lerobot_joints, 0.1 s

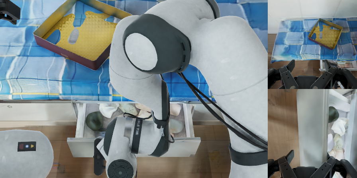R joints 41 50 16 -135 -124 134 83, 257 37 -202, 55 1 -83, 83 0 55, 89. L joints 9 -64 4 -163 -3 127 12, 347 338 344, 48 0 -88, 0 -100 0, 89. Camera -199 -3 851, 57 1 -82, 2 -100 0
{"right_j1.pos": 40.8, "right_j2.pos": 49.8, "right_j3.pos": 16.2, "right_j4.pos": -135.2, "right_j5.pos": -123.9, "right_j6.pos": 134.3, "right_j7.pos": 82.9, "right_grip.pos": 100, "left_j1.pos": 8.7, "left_j2.pos": -64.0, "left_j3.pos": 3.6, "left_j4.pos": -163.1, "left_j5.pos": -2.5, "left_j6.pos": 127.1, "left_j7.pos": 11.7, "left_grip.pos": 99}

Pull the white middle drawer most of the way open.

{"right_j1.pos": 40.2, "right_j2.pos": 47.0, "right_j3.pos": 18.9, "right_j4.pos": -138.6, "right_j5.pos": -120.1, "right_j6.pos": 138.3, "right_j7.pos": 81.2, "right_grip.pos": 99, "left_j1.pos": 8.7, "left_j2.pos": -64.0, "left_j3.pos": 3.6, "left_j4.pos": -163.1, "left_j5.pos": -2.5, "left_j6.pos": 127.1, "left_j7.pos": 11.7, "left_grip.pos": 99}
